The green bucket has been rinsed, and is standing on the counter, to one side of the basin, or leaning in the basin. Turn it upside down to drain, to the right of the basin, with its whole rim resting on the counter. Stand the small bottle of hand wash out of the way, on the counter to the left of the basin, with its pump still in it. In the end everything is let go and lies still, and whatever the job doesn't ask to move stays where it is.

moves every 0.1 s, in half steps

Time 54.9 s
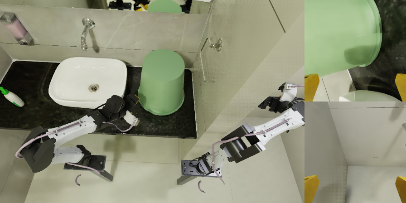C561 R641675357501555584600502498094 L481713362557557558459582460093

L498504500
L498504498
L498504498
L498504500
L498504500
L498504498
L498504498
L498504498
L498504498
L498504500
L498504500
L498504500
done
